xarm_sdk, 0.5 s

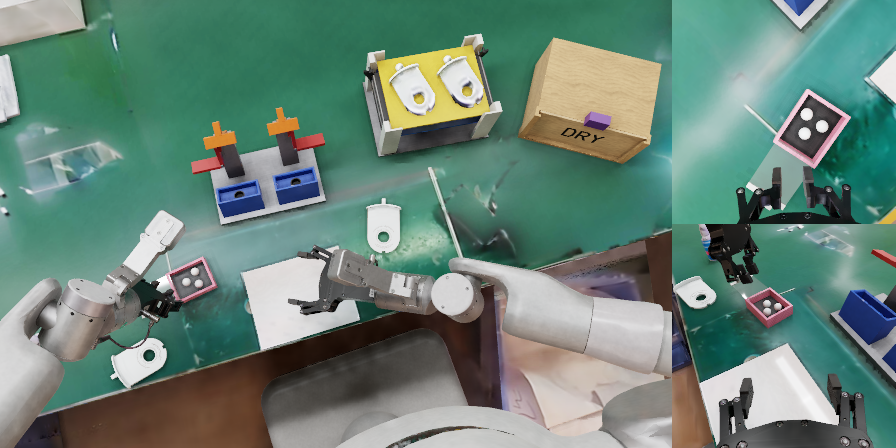R 323 41 78, 46 79 -41, 87 -50 1, 70. L 383 267 63, 22 -18 -96, -75 -66 -5, 20. Camera 173 37 1036, 22 -8 -97, -33 -94 0
right.set_servo_cartesian([323.5, 41.2, 77.7, 178.7, -65.6, 61.3])
right.set_gripper_position(840)
left.set_servo_cartesian([383.1, 267.5, 63.2, -177.1, -16.1, -49.4])
left.set_gripper_position(246)

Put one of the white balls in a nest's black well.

right.set_servo_cartesian([308.9, 20.1, 83.4, 180.3, -66.6, 53.9])
right.set_gripper_position(850)
left.set_servo_cartesian([385.5, 252.5, 61.8, -178.7, -12.3, -67.5])
left.set_gripper_position(250)
